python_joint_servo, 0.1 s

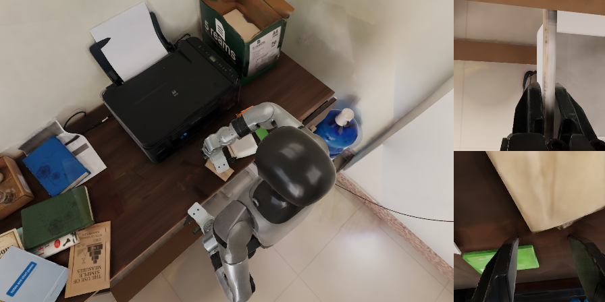R joints -88 -16 97 17 -22 2 60, 293 20 13, 28 -3 -96, 11 99 0, 43. L joints 35 24 -6 -35 -43 46 25, 108 171 -65, 46 -2 -89, 14 -99 9, 6. Camera -69 200 896, 34 -25 -91, -58 -81 0
right.servo_j([-1.537, -0.276, 1.689, 0.296, -0.385, 0.035, 1.050])
right.gripper.move(0.043)
left.servo_j([0.602, 0.412, -0.107, -0.607, -0.748, 0.808, 0.440])
left.gripper.move(0.006)

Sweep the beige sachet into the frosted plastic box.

right.servo_j([-1.525, -0.288, 1.665, 0.261, -0.330, 0.011, 1.081])
right.gripper.move(0.042)
left.gripper.move(0.000)
